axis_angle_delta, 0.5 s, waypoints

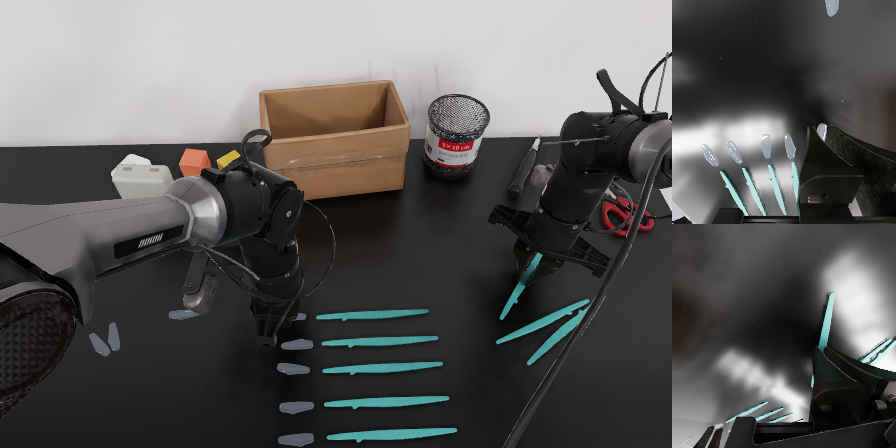R 380 -224 14, -9 7 -99, -60 -80 0, 7. L 325 98 17, 0 -1 -100, 99 -11 1, 18. Camera 22 29 593, 61 0 -79, -1 -100 -1

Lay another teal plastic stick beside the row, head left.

right position: 0.0 0.3 2.2; rotation: 0.07 -0.01 -1.00 5.1; gripper: 0.0
left position: -0.4 3.8 2.8; rotation: 0.02 0.00 1.00 7.1; gripper: 5.8
